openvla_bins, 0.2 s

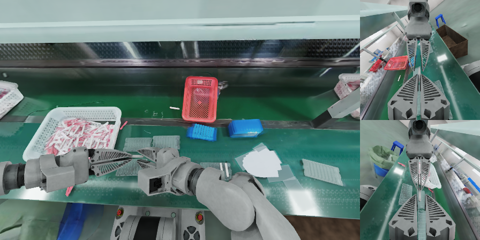R -133 125 487, -70 -4 71, 2 -100 -4, 26. L -179 128 487, 79 -1 61, -1 100 3, 6. Camera 611, -4 -53 -85

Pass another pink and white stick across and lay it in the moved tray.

128 131 128 128 128 128 58 128 128 128 128 128 128 0
